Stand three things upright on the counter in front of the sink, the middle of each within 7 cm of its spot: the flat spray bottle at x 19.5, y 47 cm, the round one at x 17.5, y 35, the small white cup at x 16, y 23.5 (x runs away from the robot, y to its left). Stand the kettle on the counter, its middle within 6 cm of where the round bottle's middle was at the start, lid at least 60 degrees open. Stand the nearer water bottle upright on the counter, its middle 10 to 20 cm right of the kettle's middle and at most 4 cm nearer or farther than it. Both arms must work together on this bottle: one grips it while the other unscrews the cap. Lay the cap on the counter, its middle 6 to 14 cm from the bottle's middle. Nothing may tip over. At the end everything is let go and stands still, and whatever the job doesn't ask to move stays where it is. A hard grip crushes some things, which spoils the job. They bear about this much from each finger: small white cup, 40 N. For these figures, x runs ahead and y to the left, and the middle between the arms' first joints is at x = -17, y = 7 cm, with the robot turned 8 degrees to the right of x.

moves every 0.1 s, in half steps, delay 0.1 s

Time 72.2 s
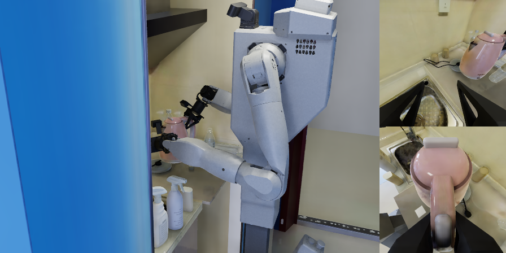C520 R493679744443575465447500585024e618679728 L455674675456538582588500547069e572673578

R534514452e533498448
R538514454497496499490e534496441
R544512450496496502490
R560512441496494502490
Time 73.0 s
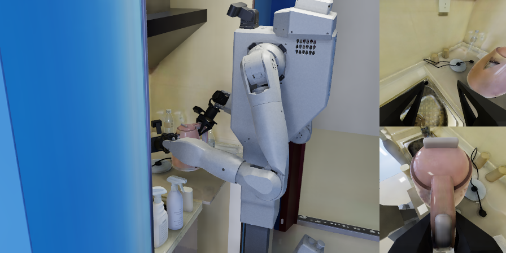C520 R511683730445574462440497580024e638674713 L455674675456538582588500547069e572673578

R551518462495494498490
R547534466494496496490
R540542471496496500490
R547550468496496500490
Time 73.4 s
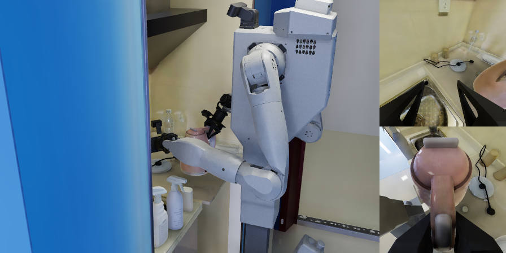C520 R519688726446574460438497579024e646671708 L455674675456538582588500547069e572673578

R537536470492496497490
R523538478495498498490
R507536484
R507540486
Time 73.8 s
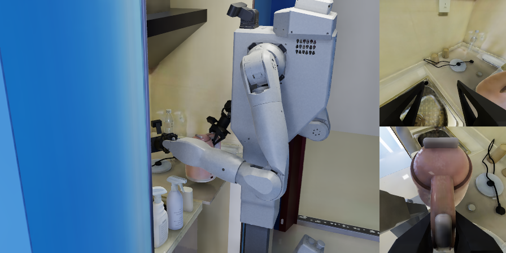C520 R524697725447574459437498577024e652667704 L455674675456538582588500547069e572673578

R514538481494498496490
R510528481493498499490
R503512481
R502512484
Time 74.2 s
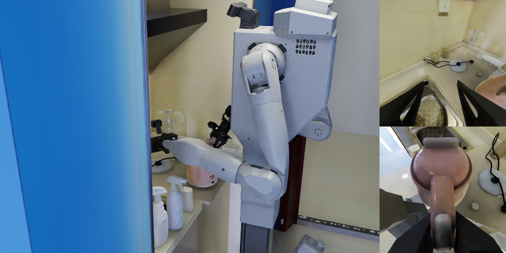C520 R526701724448574458436499577024e653666703 L455674675456538582588500547069e572673578

R501514487
R503518486
R502518484
R502516484
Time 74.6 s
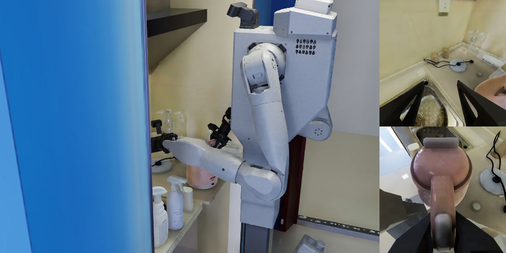C520 R526704724448574458436499577024e653666702 L455674675456538582588500547069e572673578

R502516484
R503514486497500497540
R503514486497500497540
R505516487498500496539
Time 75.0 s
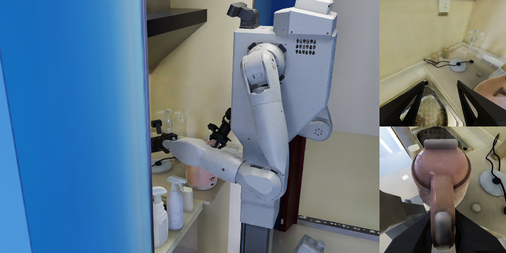C520 R525703723447572456436499576050e653666702 L455674675456538582588500547069e572673578

R510522494500502494518
R512522493500502494500
R512522493500500494500
R509516494
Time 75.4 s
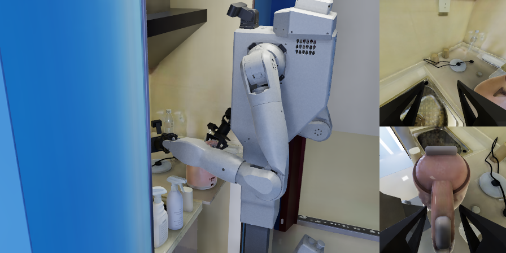C520 R524703722446572456436499576067e653667702 L455674675456538582588500547069e572673578

R506512500
R504508500
R502504499
hold
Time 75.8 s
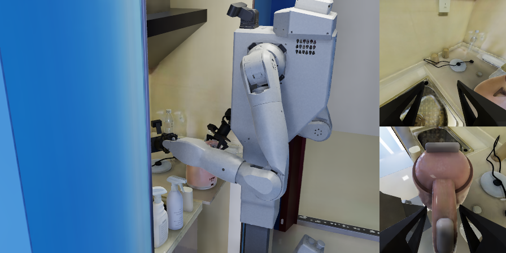C520 R525704722447572456435499576067e653666702 L455674675456538582588500547069e572673578

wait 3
R503480503
R506458504
R507426506
R506406510
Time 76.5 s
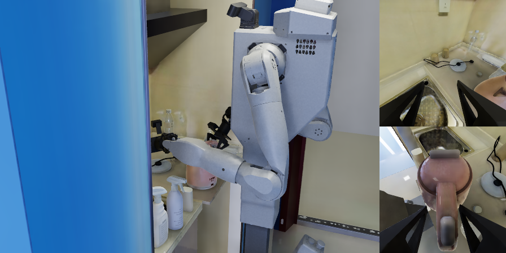C520 R526697722448573455436501576067e653666702 L455674675456538582588500547069e572673578

R496414500500502504500
R482428488498504505500
R462444470495504509500
R443446456492502512500
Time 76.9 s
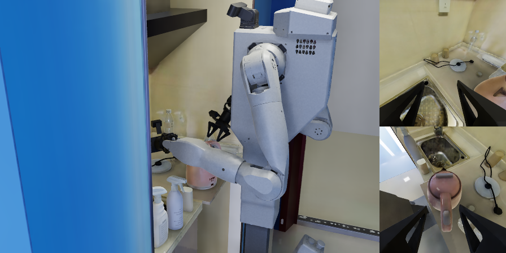C520 R525684719446571455437501578067e652667703 L455674675456538582588500547069e572673578

R444460462494500511500
R456472477497498508500
R469484489e475514512
R479498491
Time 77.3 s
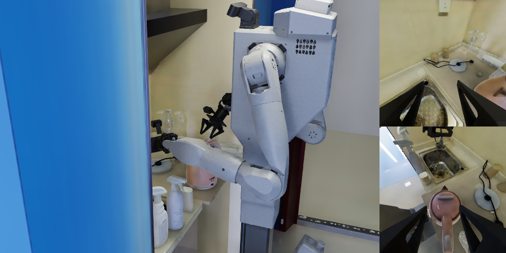C520 R516677713442566452436501577067e646670701 L455674675456538582588500547069e572673578

R484510493502498499500
R487514495
R488512496504500498500
R490508496
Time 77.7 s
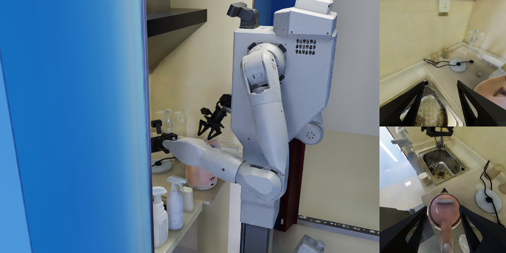C520 R514680711444568453436501577067e644671702 L455674675456538582588500547069e572673578

R491508495
R490510496502500499500
R490506497
R494500500
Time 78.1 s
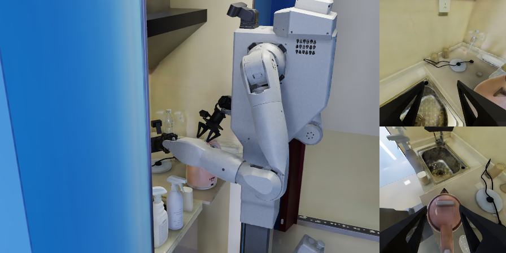C520 R513682710445569453436500577067e643671702 L455674675456538582588500547069e572673578

R495498504
R497498503
hold
R496498502
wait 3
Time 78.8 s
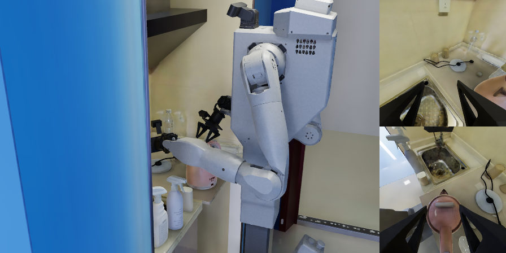C520 R512682710444569453436500577067e642672703 L455674675456538582588500547069e572673578

hold
R495508498
R492516497
R490518497
R493510494
R493508494
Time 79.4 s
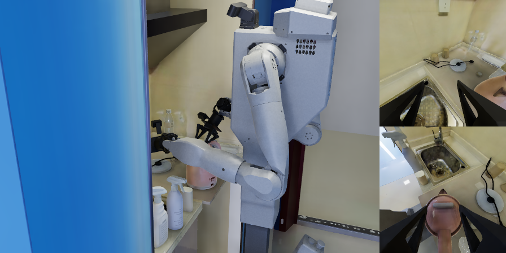C520 R511685710444569454436500577067e642672702 L455674675456538582588500547069e572673578

R491508495
R491512495
R492512497
R495508498
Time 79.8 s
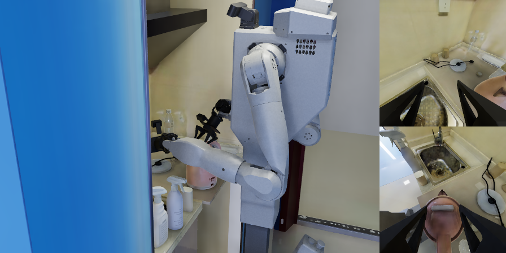C520 R509687709444569454436500577067e641672702 L455674675456538582588500547069e572673578

R497502497499498498460e497502510
R499500498500498500460e497502510
R497500503503500501460
R499504507504500500460
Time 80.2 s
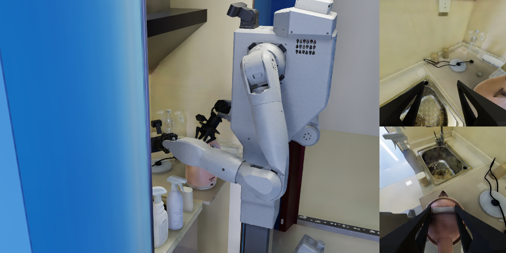C520 R509687708445568451435502576049e640673702 L455674675456538582588500547069e572673578

R499504507504502500460
R499504507504502500460
R498504505
R498502505
